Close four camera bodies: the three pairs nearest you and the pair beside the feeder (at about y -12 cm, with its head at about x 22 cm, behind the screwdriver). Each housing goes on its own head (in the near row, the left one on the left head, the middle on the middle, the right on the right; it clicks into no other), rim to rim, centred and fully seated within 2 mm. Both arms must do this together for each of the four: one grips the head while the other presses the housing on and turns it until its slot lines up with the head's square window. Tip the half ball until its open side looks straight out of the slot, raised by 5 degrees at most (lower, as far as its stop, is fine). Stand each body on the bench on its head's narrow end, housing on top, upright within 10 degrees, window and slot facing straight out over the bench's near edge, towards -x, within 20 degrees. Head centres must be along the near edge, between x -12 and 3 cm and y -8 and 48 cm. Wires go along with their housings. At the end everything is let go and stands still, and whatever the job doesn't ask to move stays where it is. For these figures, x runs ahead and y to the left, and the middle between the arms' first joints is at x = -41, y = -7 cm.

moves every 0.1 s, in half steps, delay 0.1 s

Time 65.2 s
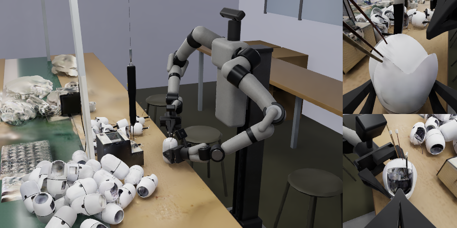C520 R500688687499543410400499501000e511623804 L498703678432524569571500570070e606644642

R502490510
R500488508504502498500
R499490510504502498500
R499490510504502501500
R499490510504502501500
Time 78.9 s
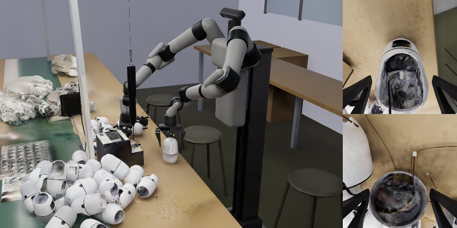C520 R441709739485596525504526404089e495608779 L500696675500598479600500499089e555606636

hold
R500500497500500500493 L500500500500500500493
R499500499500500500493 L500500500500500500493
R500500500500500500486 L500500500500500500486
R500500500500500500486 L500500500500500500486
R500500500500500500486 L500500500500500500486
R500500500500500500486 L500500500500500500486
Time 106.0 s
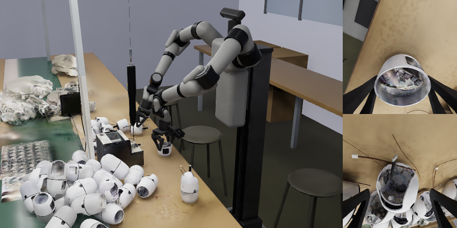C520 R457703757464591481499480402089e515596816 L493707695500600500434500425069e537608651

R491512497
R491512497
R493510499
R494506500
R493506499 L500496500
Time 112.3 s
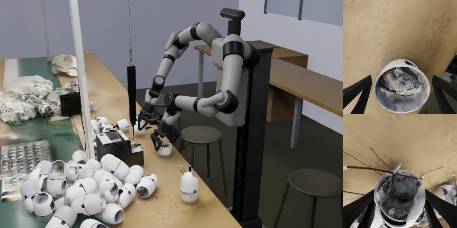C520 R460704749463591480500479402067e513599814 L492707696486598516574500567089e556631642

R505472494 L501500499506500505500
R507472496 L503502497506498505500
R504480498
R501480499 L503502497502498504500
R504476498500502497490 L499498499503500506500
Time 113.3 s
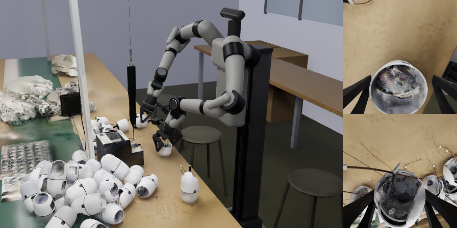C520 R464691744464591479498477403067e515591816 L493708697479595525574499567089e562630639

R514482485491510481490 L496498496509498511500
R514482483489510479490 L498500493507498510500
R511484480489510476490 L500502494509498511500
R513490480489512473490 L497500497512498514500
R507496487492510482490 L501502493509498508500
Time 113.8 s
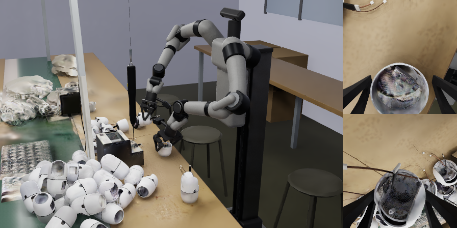C520 R468688740478594474485470406067e515590816 L492708697470590532574500567089e567630637

R509498481489508479490 L501502493509498508500
R513498477488512472490 L497498497512500514500
R508498483491510481490 L501500496507500510500
R514500483489508479490 L505504494507498507500
R518500478488510472490 L499498499512498511500
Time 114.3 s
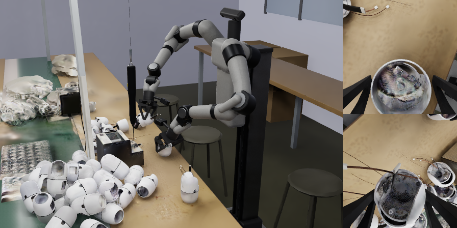C520 R470686735492594467471466411067e514591815 L492708697463584539573501568089e572629635

R509498481491508481490 L500500497509498508500
R513498480489508479490 L503502494509498508500
R518498475485512472490 L499500499513500512500
R511500483489508479490 L501502493509500508500
R512498481489508479490 L505506494507498507500
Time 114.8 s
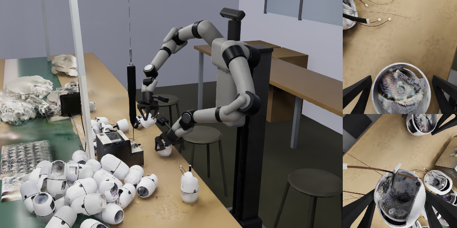C520 R473686730507590457456464418067e512594814 L491707698455576548573500568089e577630634

R516496477488510472490 L500504492509498511500
R509498481491508481490 L503506491506498508500
R512498481489508479490 L504508490507498507500
R515496475486512474490 L500504494512498511500
R511498480489508479490 L501506490507498507500
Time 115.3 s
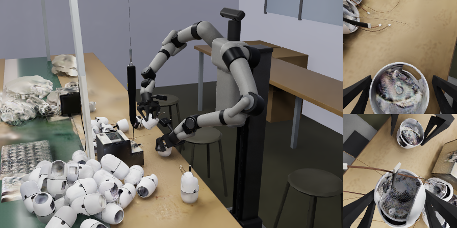C520 R476685726519583448443466425067e511597813 L491707698449567554573501569089e580631633

R513498480489508479490 L507510493506498505500
R515494475485510472490 L501504496509498511500
R512496481488508481490 L501506493507498507500
R513498480489508479490 L505510491507500507500
R515494475486512474490 L500502494512500511500
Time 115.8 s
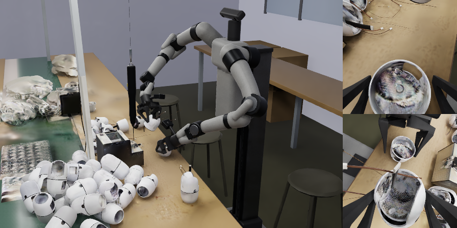C520 R479684722528574439432471433067e510601812 L491708698444560558572500569089e583632634

R511496480488508481490 L503506491507498507500
R512496481487508479490 L507510496507498507500
R512492476485512472490 L501504496512498511500
R511496480489508479490 L503506494507498507500
R513498480488508481490 L504508496507500507500
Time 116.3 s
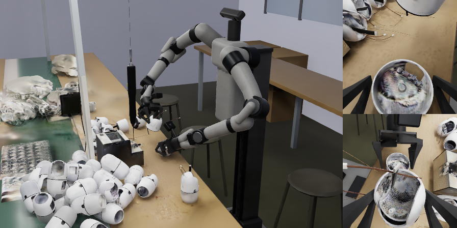C520 R482683716536560428420480443067e510606811 L491708697439548563572500570089e586635635

R511492477485512475490 L500502497510500512500
R509494481488508481490 L500506494507498507500
R512498478489506482490 L503506503509498505500
R510494474487508479490 L500500503510500510500
R513494471488510478490 L500504497510498510500
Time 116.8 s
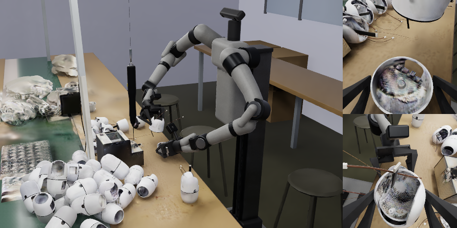C520 R485682712539547421413489451067e510611810 L491708697435538566572500570089e587638637

R515502475491506483490 L501506499506498505500
R511502477493504490490 L500502500504500504500
R509504478494504492490 L499500499504500504500
R508504480496504493490 L498502496
R502504480497506494490 L500504500503500503500
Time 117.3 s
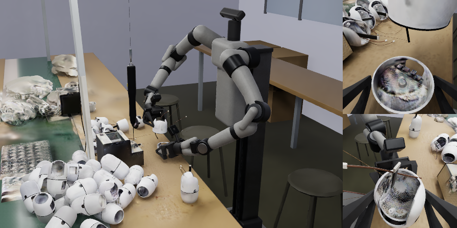C520 R488682706541537417411496455067e510615809 L491708697433532568571500570089e588640638

R502504483497504494490
R504502484497504494490 L500502497503498503500
R502502489497504494490
R501504490
R500504489 L500502497501500501500
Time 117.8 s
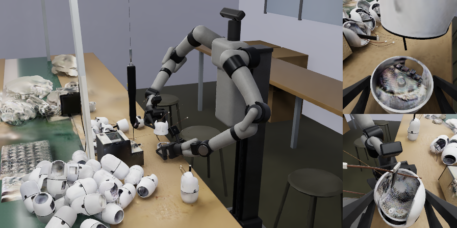C520 R490683703540534415410498457067e510618807 L491708697433529568571500570089e588642639

R500504489
R501504490 L500502497503500503500
R501506490
R502506489
R502506489 L499500501503500503500
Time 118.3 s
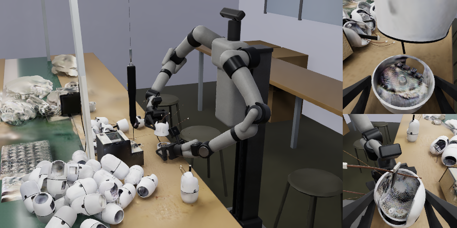C520 R490683701540533415410499457067e509619806 L491709697433527569571500570089e589642640

R503506491
R503508491 L500500500503498503500
R503508491
R501506490 L500500500503500503500
R501506490
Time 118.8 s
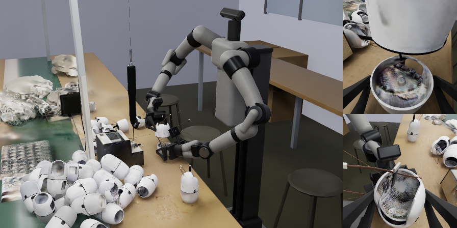C520 R491684699540533415410499457067e509620805 L491708697432525569571500570089e589643640

R500506494
R499504499
R497504500
R497504500
R497504500
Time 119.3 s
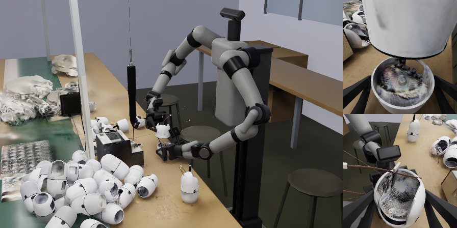C520 R492685698540533415410499457067e509621805 L491708697432524569571500570089e589644641

hold
hold
hold
R501504496 L499500499501500501493
R503506494 L499500499501500501493
R504506493 L500500500500500500486
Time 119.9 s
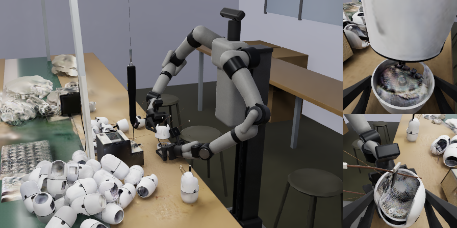C520 R492686697539534414409499458067e509621805 L491708697432524569571500570085e589644641

R503506494 L501500501500500500486
R503508494 L500500500500500500486
R503508494 L501502499500500500486
R503506494 L501500501500500500486
R503508494 L500500500500500500493
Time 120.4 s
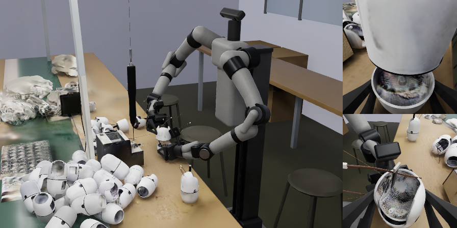C520 R493687696539533414409499458067e509623803 L491709697432524569571500570068e589644641

R501506496 L500500500500500500493
R503506494 L500500500500500500493
R501506496
R503508494
R503508494
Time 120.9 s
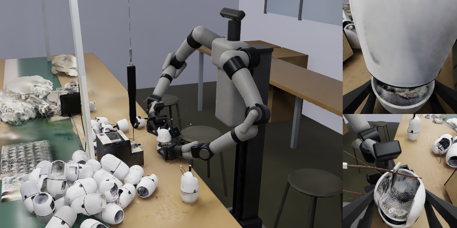C520 R493689695539533414409499458067e509624803 L491709697432523569571500570068e589644641

R501506496
hold
hold
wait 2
R500508500500500497490
R500514500
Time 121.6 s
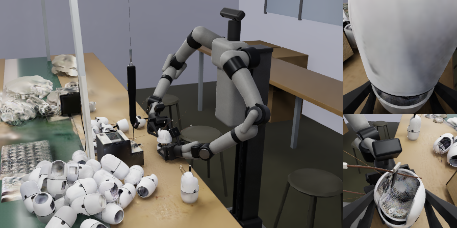C520 R494690694539533414409499458067e509626802 L491709697432523569571500570068e589644641

R501516499
R503512497
R500510500
R499508501
R500510500
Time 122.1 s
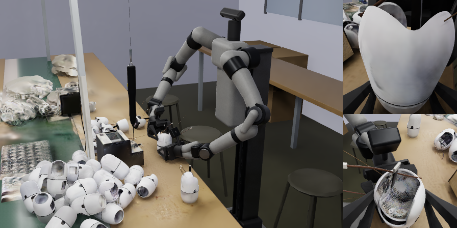C520 R494694694539533414409500458067e510628801 L491709697432524569571500570068e589644641

R500508500
R500504503
R502508504
R503512506
R503514508
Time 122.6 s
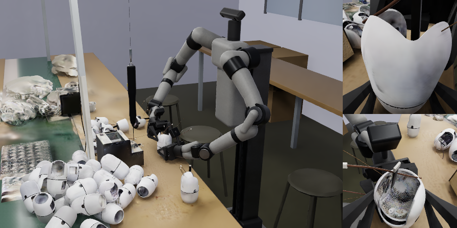C520 R494695694539532414409500458067e510629800 L491709697432524569571500570068e589644641

R505516510
R505516510
R505516510
R505516510
R503514508506492500490
R503512508506484500490
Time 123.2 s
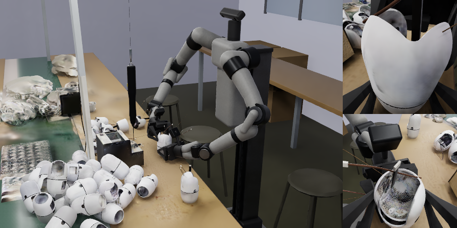C520 R494695694540531414409499458067e510630799 L491709697432524569571500570068e589644641

R502510507506476500490
R503508506503470500490
R500508503503472500490
R500506500503478500490
R500506500501490501490
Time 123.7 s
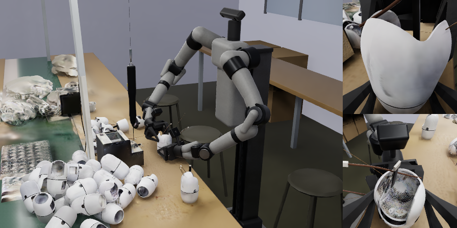C520 R494695694557532424420500440067e508631794 L491709697432524569571500570068e589644641

R500508503
R500508503
R502508504
R502508504
R502508504
R502508504
R500508503
R500506503
R500506503
R500508503
R500508503
R502508504
R502508504503500500521
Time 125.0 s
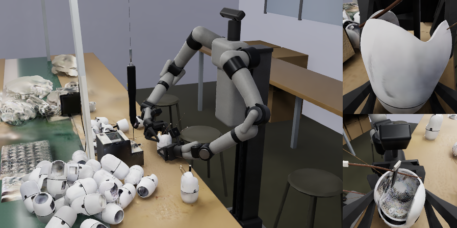C520 R494695694559532426422499438067e507632793 L491709696431524569571500571068e589644641

R500506503503500500521
R500504503503500500516
hold
hold
hold
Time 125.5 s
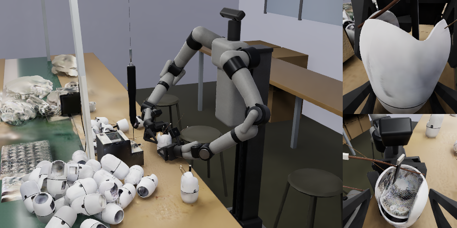C520 R494696694558534426421500438087e507632793 L491709696431524569571500571068e589644641

hold
R497496503
R490494507
R486490512
R482490516
R478488523
R477488525
R484492520
R484492518
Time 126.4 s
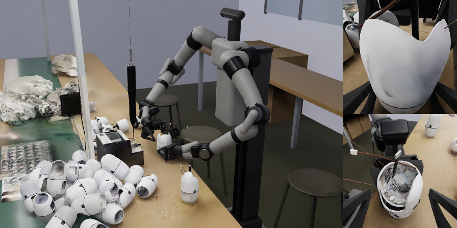C520 R491694697558534426421501438087e507630794 L491709696431524569571500571068e589644641

R485488519
R480488522
R481490520
R492492520500510500500
R502492518500520500500
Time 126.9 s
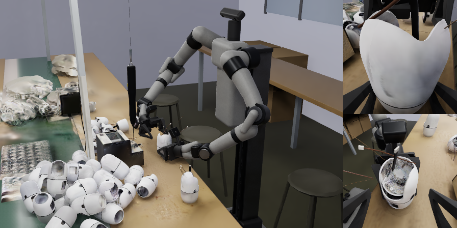C520 R487693701558534426421501439087e507629796 L491709696431524569571500571068e589644641

R503496517500518500500
R502500515501518501500
R503498514500520500500
R508498515501520499500
R503500517501518499500
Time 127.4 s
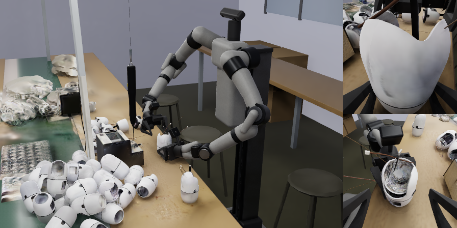C520 R488691704545534417412499452087e509624803 L491709696431524569571500571068e589644641

R500500511501512499500
R502500510501512499500
R503498508500514500500
R506498511500514500500
R503500514501514499500
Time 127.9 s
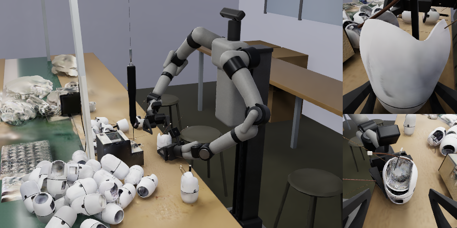C520 R489690705534534413407499463087e511621807 L491709696431524569571500571068e589644641

R503500511501514499500
R502500510501512499500
R505500510501512499500
R503498511500514500500
R503498511500516500500
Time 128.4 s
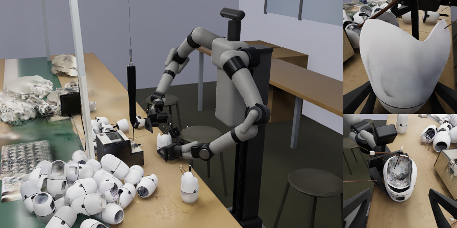C520 R490690707525535410404499473087e513619811 L491709696431524569571500571068e589644641

R505500513501516499500
R505500510501510499500
R502502507
R499502504
hold
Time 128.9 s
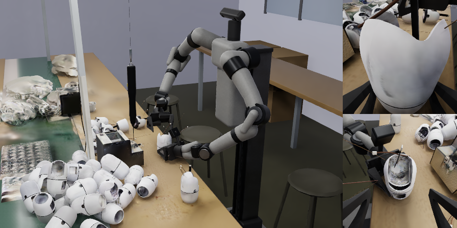C520 R490690709517535408402499481087e514617813 L491709696431524569571500571068e589644641

hold
R499496501510504501493 L500500500500500500515
R500490500520506502493 L500500500500500500515
R501486496521504504486 L501500499500500500512
R493486493519504506486
R496498493511502505486
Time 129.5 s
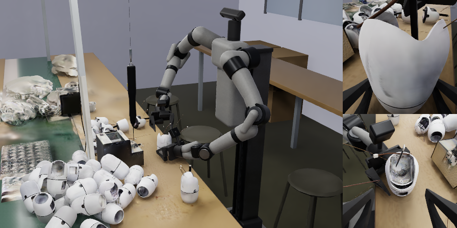C520 R491689708514546412401501485072e514613814 L491709697432524569571500570081e589644641

R500504492504500501486
R501508493501500501486
R500506492501500501486 L500496500
R500506494500500500486 L500492500
R500506494500500500486 L500488500
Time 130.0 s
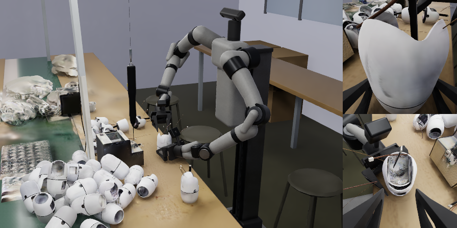C520 R491690707512550414401500486043e513612813 L491708697432523569571500570081e589644641

R500506494499500501486 L498488496
R500504492499498501486 L500488494
R500506494500498500486 L498490496
R503504494500498500487 L497490494
R501504493500498500489 L496490493
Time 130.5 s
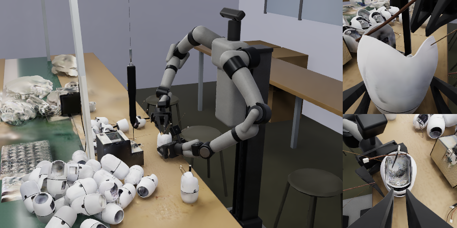C520 R491691706512549414401500486015e513613812 L492706698433522570572499569081e590643640

R501506493500498500492 L496488493497496500500
R500506494501500501495 L496488493
R501506496 L497488494
R500506494 L497490494
R500504494 L496494493
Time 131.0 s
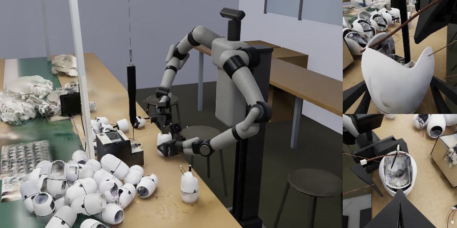C520 R491692705512550414401500487000e513614812 L492703698432523570572500570081e590641639

R501502496 L496496493
L496498493
L497498494
L496498496
L496498496
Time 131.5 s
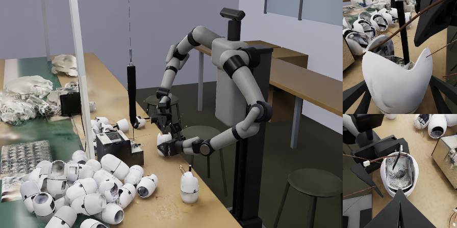C520 R492692705512550414401500486000e513614811 L492703698432523570571500570081e590640638

L496498496
L497498497
hold
hold
hold
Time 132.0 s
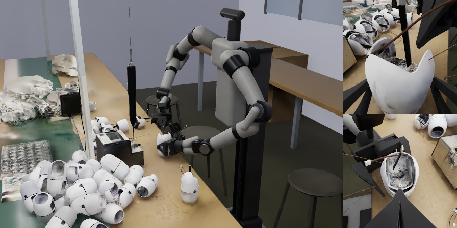C520 R492692705512550414401500486000e513615811 L492703697431523569571500570081e590640638

hold
L500502500500500500493
L500502500500500500493
L500502500500500500486
L500500500500500500486
L500500500500500500486
L500500500500500500486
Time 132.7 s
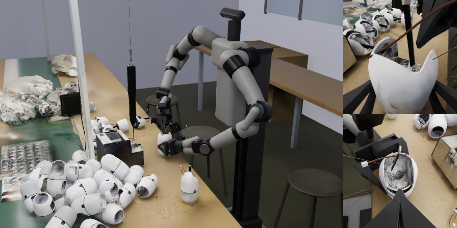C520 R492692705512550414401500486000e513615811 L492703697431523569571500570070e590640638

L500500500500500500493
L500500500500500500493
R501506493499498501500 L500500500500500500493
R502512486
R506514481
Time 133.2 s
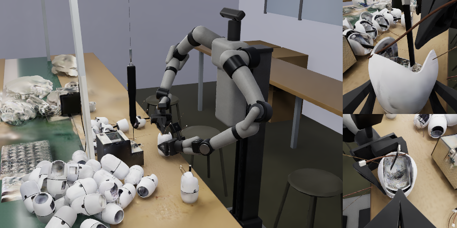C520 R491693704512550414401499486000e512615811 L492703697431523569571500570070e590640638

R508514480
R504518484
R504520484
R507516484
R508512480
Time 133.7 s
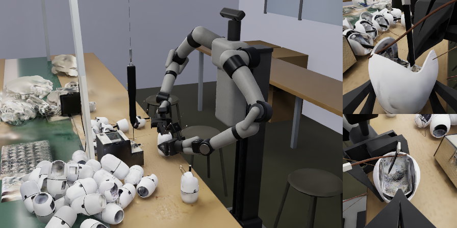C520 R492697700512550414401499485000e512620808 L492703697431523569571500570070e590640638

R505506477497498500500
R506502476494498500500
R508502474493498499500
R512504476493500496500
R513506474490500496500
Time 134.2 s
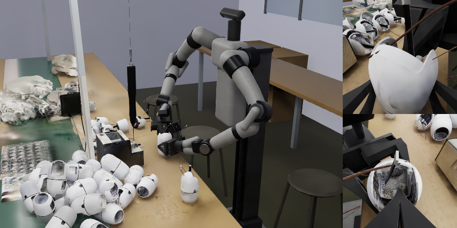C520 R492698696512548413401498485000e511624805 L492703697431523569571500571070e590640638

R513508477489498495500
R512506478484498496500
R512504481483498495500
R515498484481498494500
R516490482481498494500 L503502506
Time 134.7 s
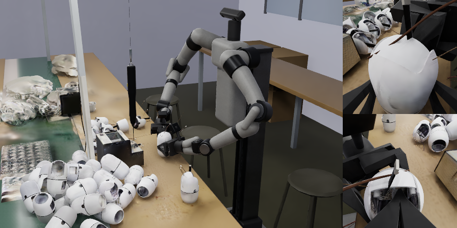C520 R492697690512536407401497486000e513630802 L491703695430524568570501572070e590640638

R516490485486498495500 L504500507
R518492487493496496500 L503500508
R515490498496496496500 L505502510
R514486508494496495500 L505500510
R512486519496496496500 L505500510
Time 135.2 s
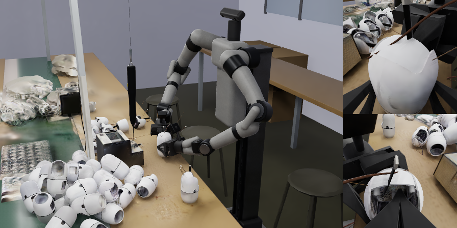C520 R492696689512530405401498486000e514632802 L491703695430524568570501572070e590640638

R505490530 L503502503
R503494532
R504490528504498498500
R504488528506498500500
R498488531507498501500
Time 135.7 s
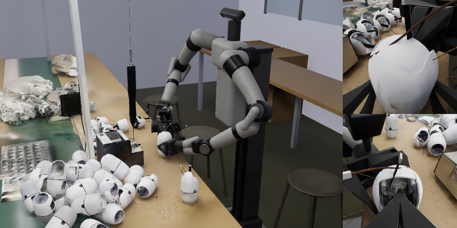C520 R493695695514530406401498485000e514629806 L492703696431524568571501571070e590640638

R495492534508500500500
R499494524507500498500
R501488520507500498500
R499484518507500498500
R498480520507500501500
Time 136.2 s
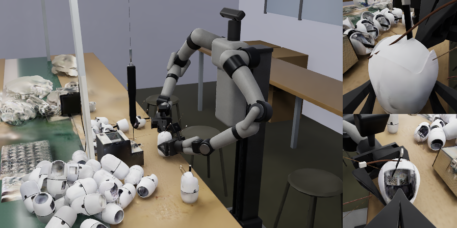C520 R492693701514536408401499485000e514623809 L492703696431523568571500571070e590640638

R496484519507500501500
R499484516506500500500
R499486516506500500500
R500486514506500500500
R500490511
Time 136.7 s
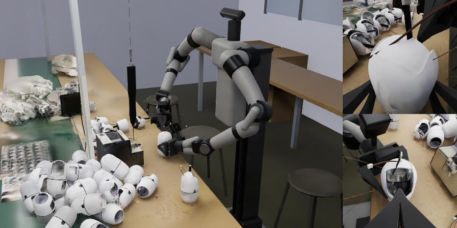C520 R492690704514541410401498484000e514617812 L492703696431523568571500571070e590640638

R500490508504502498500
R500490508
R500488508503500500500
R500490508
R503490508504500498500
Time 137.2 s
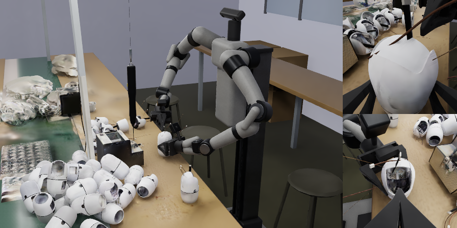C520 R491688706513544411401498484000e514613813 L492703696431523568571500571070e590640638

R503490508
R500488508504500498500
R500488508
R503488508504500498500
R503490508
